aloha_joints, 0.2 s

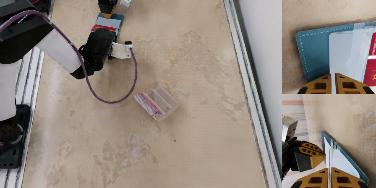R joints 40 119 44 47 -33 74, 296 58 39, 22 89 -40, -11 -38 -92, 0. L joints -12 105 58 -44 25 2, 274 175 18, -11 -41 -91, -23 -88 42, 0. Camera 382 -537 753, 2 44 -90, 100 -3 1
[-0.209, 1.828, 1.016, -0.773, 0.439, 0.032, 0.00, 0.691, 2.069, 0.770, 0.812, -0.581, 1.291, 0.00]

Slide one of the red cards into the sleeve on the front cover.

[-0.209, 1.833, 1.013, -0.770, 0.440, 0.033, 0.00, 0.686, 2.095, 0.759, 0.853, -0.594, 1.290, 0.00]
